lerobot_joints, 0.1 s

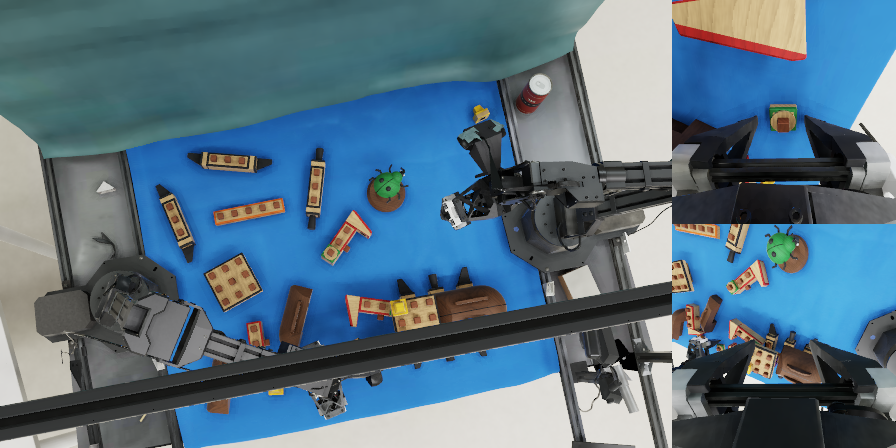R joints -9 -37 28 0 75 78, 23 -224 274, 6 33 -94, 23 -92 -31, 66. L joints -31 27 5 -2 56 -40, -233 90 19, 0 1 -100, -98 -20 0, 55. Camera -193 47 1399, 20 -3 -98, -18 -98 0
{"right_j1.pos": -8.5, "right_j2.pos": -36.5, "right_j3.pos": 28.4, "right_j4.pos": 0.0, "right_j5.pos": 74.9, "right_j6.pos": 78.1, "right_grip.pos": 97, "left_j1.pos": -30.5, "left_j2.pos": 27.1, "left_j3.pos": 5.3, "left_j4.pos": -2.5, "left_j5.pos": 56.2, "left_j6.pos": -40.4, "left_grip.pos": 81}

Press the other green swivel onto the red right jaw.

{"right_j1.pos": -8.7, "right_j2.pos": -35.1, "right_j3.pos": 28.8, "right_j4.pos": 0.3, "right_j5.pos": 75.1, "right_j6.pos": 77.5, "right_grip.pos": 98, "left_j1.pos": -30.4, "left_j2.pos": 28.0, "left_j3.pos": 5.2, "left_j4.pos": -2.4, "left_j5.pos": 56.2, "left_j6.pos": -40.2, "left_grip.pos": 82}
